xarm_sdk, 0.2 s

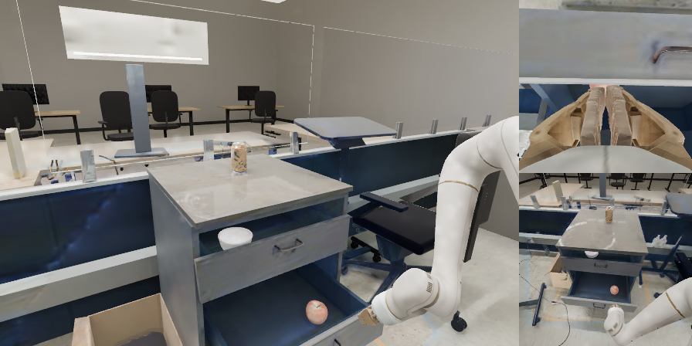R 422 -72 -327, 61 -6 -79, 9 100 -1, 0. Camera 51 634 350, 75 -60 -28, -62 -78 1
arm.set_servo_cartesian([422.1, -72.3, -327.3, -179.4, 37.8, 175.1])
arm.set_gripper_position(0)

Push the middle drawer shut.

arm.set_servo_cartesian([412.0, -69.2, -342.3, -179.4, 38.8, 174.7])
